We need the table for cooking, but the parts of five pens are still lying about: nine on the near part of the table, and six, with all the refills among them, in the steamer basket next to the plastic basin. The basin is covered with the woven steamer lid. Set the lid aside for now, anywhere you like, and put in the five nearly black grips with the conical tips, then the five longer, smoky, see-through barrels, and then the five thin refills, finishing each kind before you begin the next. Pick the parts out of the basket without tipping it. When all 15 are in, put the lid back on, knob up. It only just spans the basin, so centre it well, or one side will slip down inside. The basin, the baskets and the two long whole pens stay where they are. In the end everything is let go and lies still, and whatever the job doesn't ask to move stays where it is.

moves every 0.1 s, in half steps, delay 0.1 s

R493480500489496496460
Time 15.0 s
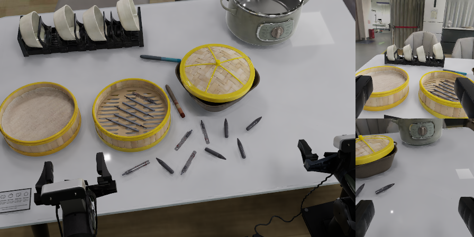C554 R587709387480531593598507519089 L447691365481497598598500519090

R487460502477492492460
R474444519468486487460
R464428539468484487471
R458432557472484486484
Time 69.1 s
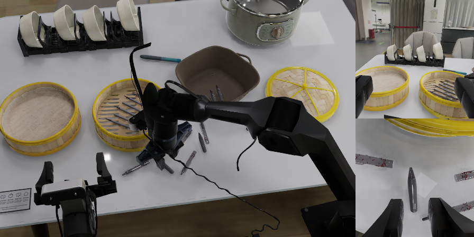C554 R494734388499600500573501568024 L447691365481497598598500519090

R500516497
R499516496
R499514496
R500508497
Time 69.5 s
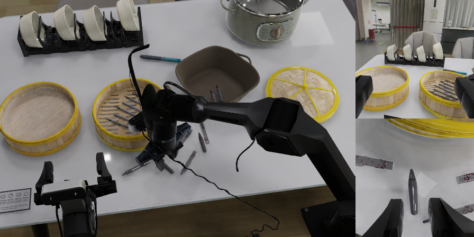C554 R494736388500600500573500568024 L447691365481497598598500519090

hold
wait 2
R498508501502496499500
R497516500
R497516500500496497500
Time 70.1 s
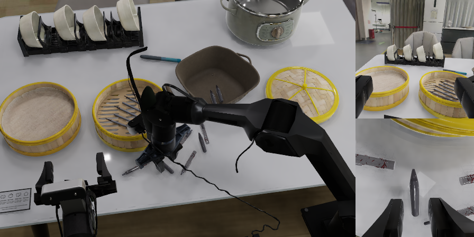C554 R494737387501600500572500570024 L447691365481497598598500519090

R497518500
R498516501498498497500
R498518501
R501518502
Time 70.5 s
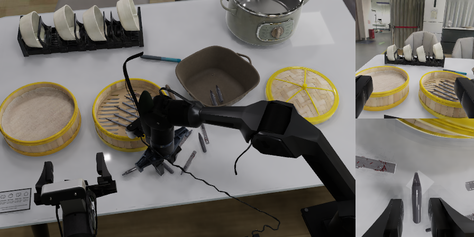C554 R494740387502600499571499571024 L447691365481497598598500519090

R501512502
R503506500
R503504500
R504504499
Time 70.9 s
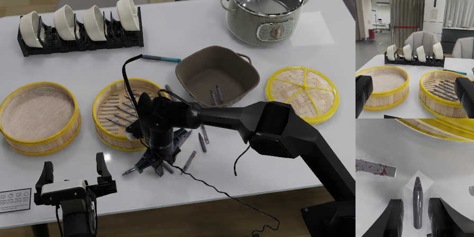C554 R493741387502600499570499571024 L447691365481497598598500519090

R504504499
R504504499
R504504499
R504504499
R504504499
R503504498
R503502498
R503502498
R503502498
hold
R502502499500500497476
R502502499500500497476
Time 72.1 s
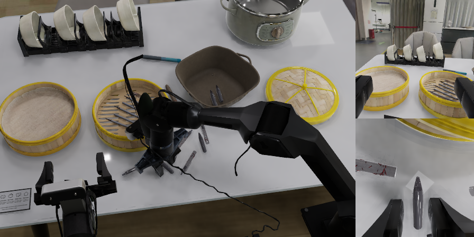C554 R493741387502600499570499571017 L447691365481497598598500519090

R501502502500500497490
R501502502500500497492
R501502502500500497492
R501502502499500498492
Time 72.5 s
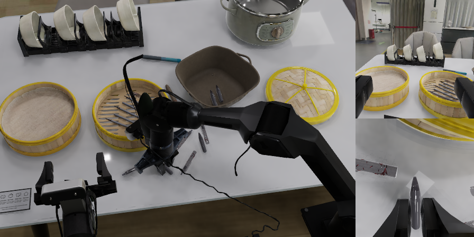C554 R493741387502600499570499571009 L447691365481497598598500519090

hold
hold
hold
hold
